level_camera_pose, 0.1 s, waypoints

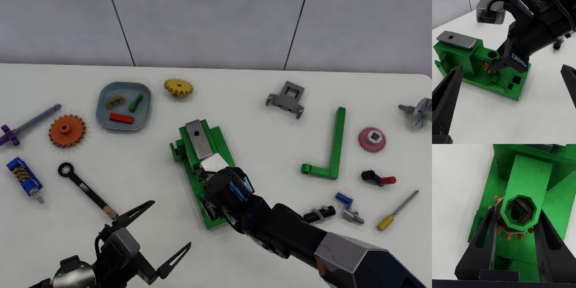R -4 824 241, -39 73 56, 82 -1 57, 34. L -87 691 124, 71 22 67, 69 1 -73, 97. Camera 894, 0 93 38, 100 0 0
R499706310461573556582499557034 L478673281571522567569501427097

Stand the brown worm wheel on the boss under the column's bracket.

R499706310461573556582500557000 L478673281571522567569500428097
